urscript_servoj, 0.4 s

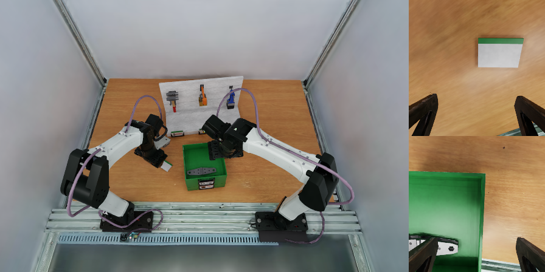R joints 52 90 80 -68 10 43, 223 -70 174, 26 6 -96, 14 -99 -2, 75. L joints -20 88 56 -58 0 12, 234 219 72, 0 1 -100, -54 -84 0, 76. Camera -156 5 951, 50 0 -86, 0 -100 1
servoj([0.9109, 1.5675, 1.4001, -1.1904, 0.1794, 0.7483]) # right
rq_move(47) # right
servoj([-0.3515, 1.5301, 0.9752, -1.0188, -0.0031, 0.2124]) # left
rq_move(47) # left

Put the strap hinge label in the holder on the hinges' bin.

servoj([0.6000, 1.3311, 1.2253, -0.9620, 0.2481, 0.4064]) # right
rq_move(45) # right
rq_move(46) # left
